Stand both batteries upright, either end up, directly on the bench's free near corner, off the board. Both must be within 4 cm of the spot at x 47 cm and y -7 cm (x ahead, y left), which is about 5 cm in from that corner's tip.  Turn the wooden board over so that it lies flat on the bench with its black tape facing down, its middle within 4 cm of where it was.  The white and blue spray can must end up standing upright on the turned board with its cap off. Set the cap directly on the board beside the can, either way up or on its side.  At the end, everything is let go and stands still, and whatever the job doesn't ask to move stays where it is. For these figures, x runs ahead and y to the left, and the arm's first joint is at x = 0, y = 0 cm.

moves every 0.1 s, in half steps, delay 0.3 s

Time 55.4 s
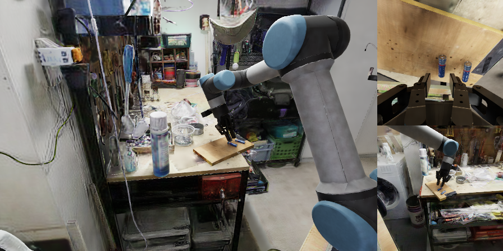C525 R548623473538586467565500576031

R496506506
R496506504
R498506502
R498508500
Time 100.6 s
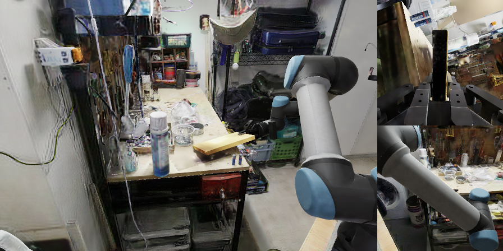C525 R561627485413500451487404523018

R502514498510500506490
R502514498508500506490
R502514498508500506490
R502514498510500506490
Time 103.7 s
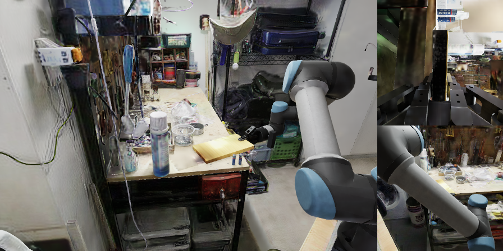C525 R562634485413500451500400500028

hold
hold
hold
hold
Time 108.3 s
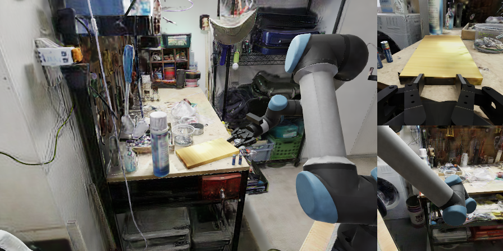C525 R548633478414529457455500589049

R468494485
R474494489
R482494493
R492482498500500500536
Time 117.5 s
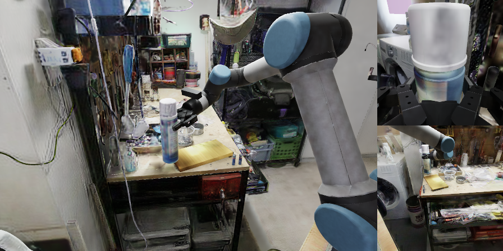C525 R484588444431524432430500571064

R518506513
R502506504
R502506504
R502506502
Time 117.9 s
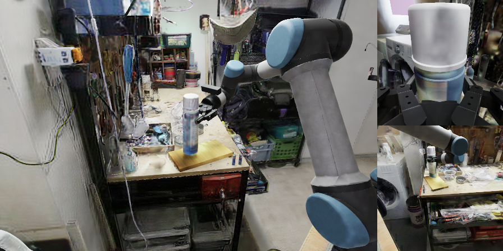C525 R498588453430523432430500571064

R502506502
R502504502
hold
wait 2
R500504500
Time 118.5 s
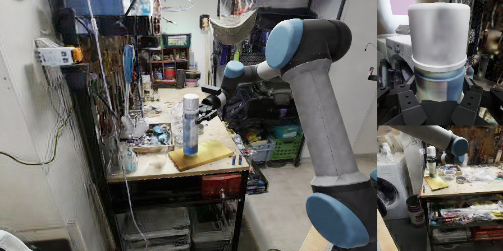C525 R498589453430522432430500571064

R500506500
R500508500
R500508500
R500508498
R500508498
R502508498
R500508500
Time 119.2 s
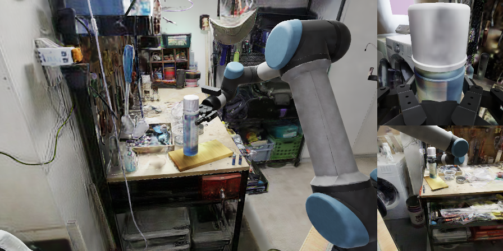C525 R498590454430523432430500571064

R500508500
R500506498
R500506498
R500504498
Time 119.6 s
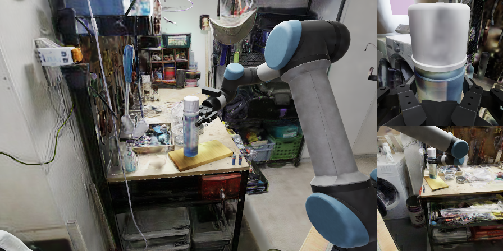C525 R498591454430522432430500571064

R500504500
R500504498
R500506498
R500506498
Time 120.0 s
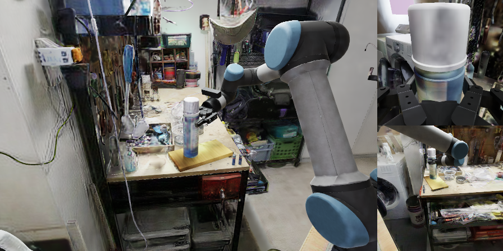C525 R498592454430522432430500571064

R500504500
hold
hold
R500502498500500500521
R500502498500500500521
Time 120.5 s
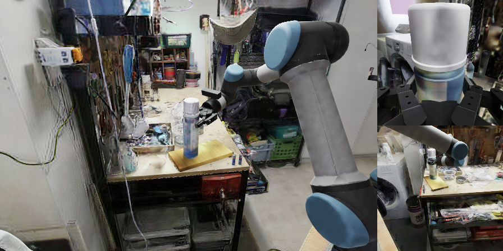C525 R498593454430522432430500571064

R500502498500500500521
R500502500500500500514
hold
hold
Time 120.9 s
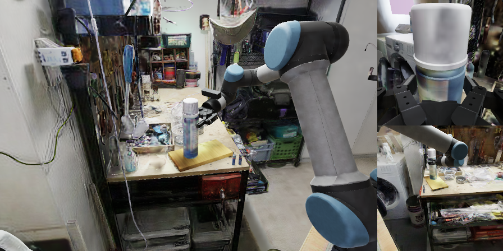C525 R498593454430522432430500572084

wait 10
R500480500
R500460500
R500434500
R500424500
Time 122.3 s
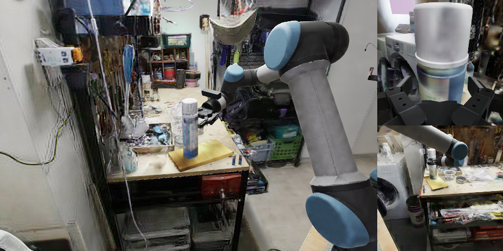C525 R498593453430522432430500572085

R498438500506510492500
R498460502513522482500
R496476502517530477500
R496476502517530477500
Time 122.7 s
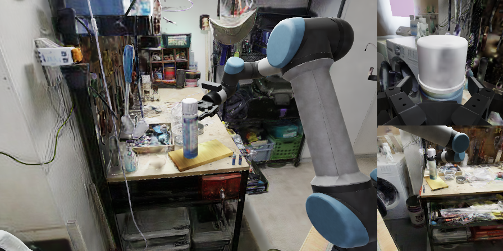C525 R498582453430523433431501572085

R496476502517530477500
R496476502517530475500
R496476500517530475500
R496476498517530477500
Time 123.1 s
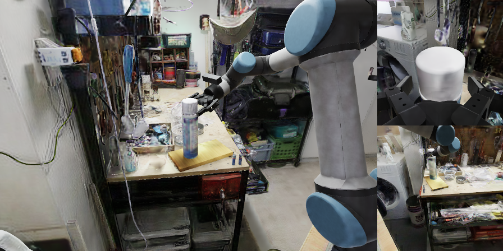C525 R498580454424540450446502584085

R498482498510520486500
R498488496504508494500
R498494498
R498494498
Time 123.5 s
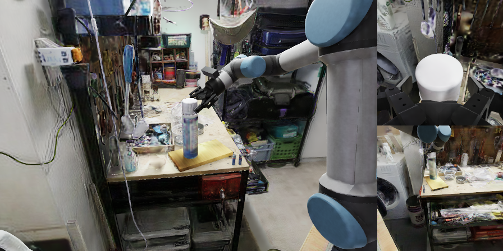C525 R498577454423556468462500593085

R498494498
R498494498
R498496500
R498496500
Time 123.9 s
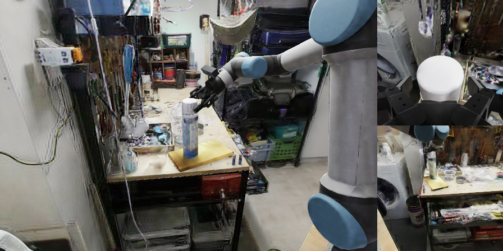C525 R498576454423556468462501593085

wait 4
R500498500500500500460
R500500500500500500460
R500500500500500500460
R500500500500500500460
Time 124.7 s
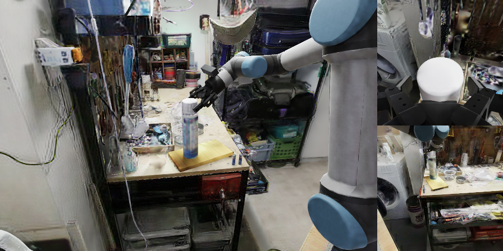C525 R497576454423556468462500592083

R500500500500500500460
R500500500500500500460
R500500500500500500460
hold
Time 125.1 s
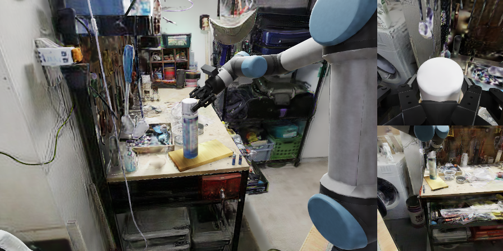C525 R497576454423556468462500592062

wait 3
R500492500
R500484500
R500468500
R500458500
R500444500
R500438500
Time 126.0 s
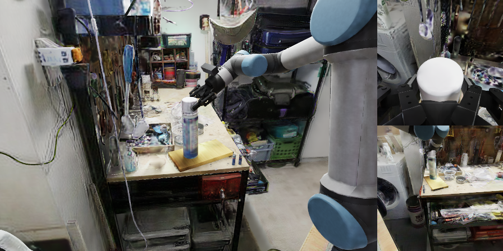C525 R497573454423556468462501592062

R510438504
R522444511
R553444526
R577440537
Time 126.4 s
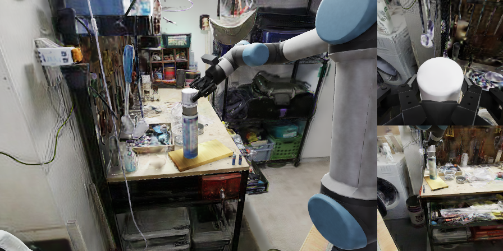C525 R497563454423556468462501592062

R595436545
R594436547
R561460532
R530484515
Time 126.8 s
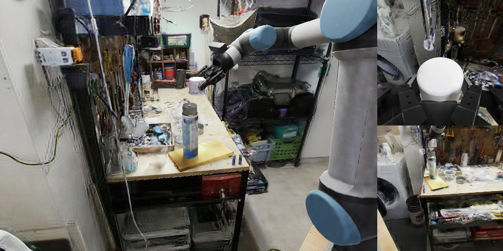C525 R509552459423556468462501592062

R504504502
R504502502
hold
R502502502
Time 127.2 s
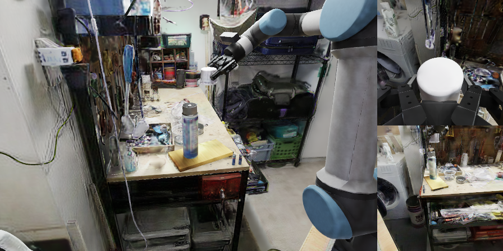C525 R517547463423556468462500592062

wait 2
R502524508
R503580522
R507656536500498500490
R511722538500496500490
R515758525500494500490
R520764503500494500490
R521742481
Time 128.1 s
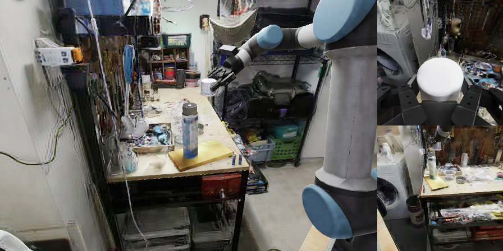C525 R517570468424556468461500592062

R519696469498496500490
R513628470
R507558484
R502518494
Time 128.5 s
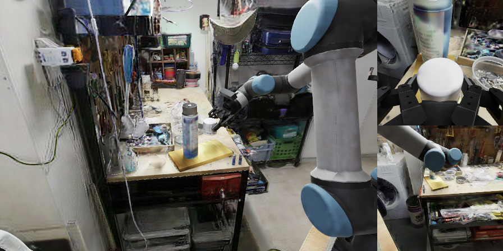C525 R521613467425556466458500591062

R500504498
hold
hold
hold
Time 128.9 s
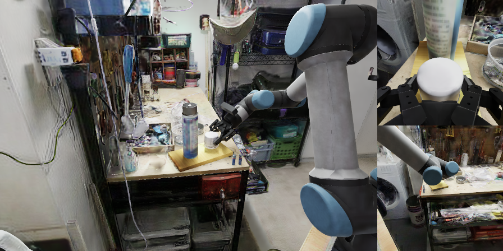C525 R522621465425556465457500590062

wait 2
R500504500
R500508500
R500510500
R500508500
R500508500
R500506500
R500506500
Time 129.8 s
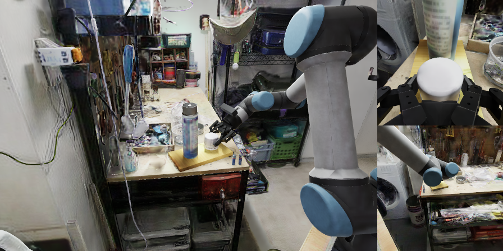C525 R522622465425556464457500590062

R500506500
R500506500
R500506500
R500506500
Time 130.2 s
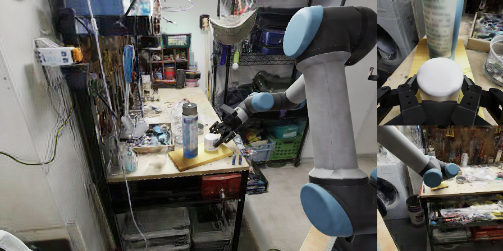C525 R522623465425556464457500590062

R500506500
R500506500
R500506500
R500506500
